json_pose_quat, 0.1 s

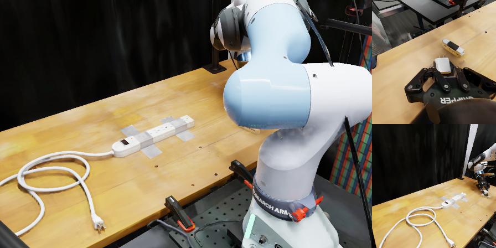R 410 -363 15, -65 37 -66, 54 84 -6, 43. Camera -348 492 726, 67 -49 -56, -59 -81 0
{"arm": {"position": [0.410, -0.363, 0.015], "rotation": [0.401, -0.267, -0.872, -0.091], "gripper": 0.043}}

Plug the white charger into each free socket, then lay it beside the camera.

{"arm": {"position": [0.409, -0.363, 0.015], "rotation": [0.401, -0.267, -0.871, -0.091], "gripper": 0.008}}
